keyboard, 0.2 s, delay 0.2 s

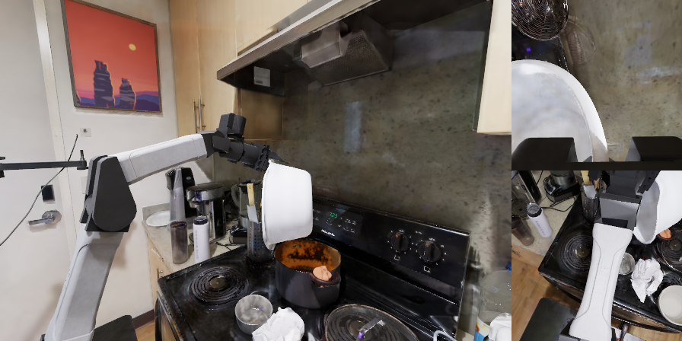R 87 74 638, 80 27 54, 31 -95 1, 12. Camera 530, 0 14 99, 100 1 0

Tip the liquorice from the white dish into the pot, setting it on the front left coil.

> a12 f16 s10 i3 e1 j7 x12
